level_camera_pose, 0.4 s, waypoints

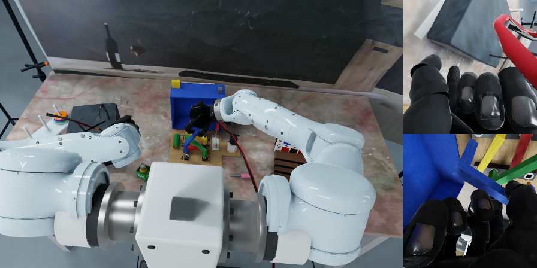R -1 809 661, -15 97 -21, 81 0 -59, 8, tips -20 -132 200, 0 -150 183, -7 -127 124, 12 -123 117, 18 -112 91. L -249 767 579, -34 94 3, 7 0 100, 22, tips -6 131 209, 9 151 197, 4 121 123, 13 120 110, 28 119 94. Camera 915, 2 77 64, 100 -3 0
R500702415485597479581500441008t500500500i500500500m500500500r500500500l500500500 L438692395466594503507500600022t500500500i500500500m500500500r500500500l500500500

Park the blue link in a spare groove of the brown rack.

R497691413476596488550502413003 L438692395466594503507500600024
